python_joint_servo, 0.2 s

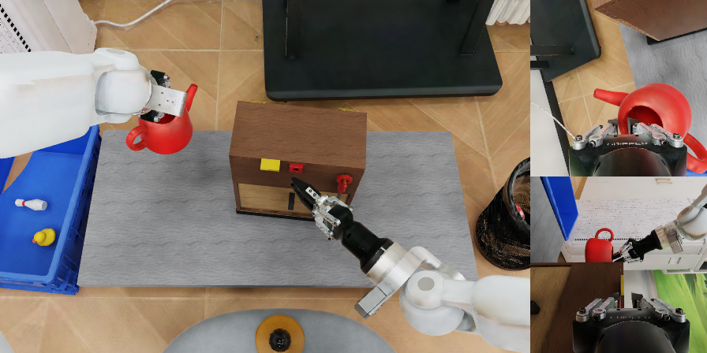R joints -6 27 -83 120 -27 -23 34, 428 -27 469, 71 71 -2, 2 0 100, 19. L joints -59 -62 126 -92 -46 15 17, 639 222 425, 51 -7 -86, -82 25 -51, 16. Camera 84 27 1233, 43 0 -90, 0 -100 0
right.servo_j([-0.097, 0.479, -1.441, 2.098, -0.479, -0.410, 0.602])
right.gripper.move(0.019)
left.servo_j([-1.031, -1.086, 2.195, -1.598, -0.809, 0.259, 0.296])
left.gripper.move(0.016)

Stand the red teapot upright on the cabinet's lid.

right.gripper.move(0.020)
left.servo_j([-1.149, -1.110, 2.177, -1.647, -0.797, 0.233, 0.385])
left.gripper.move(0.000)
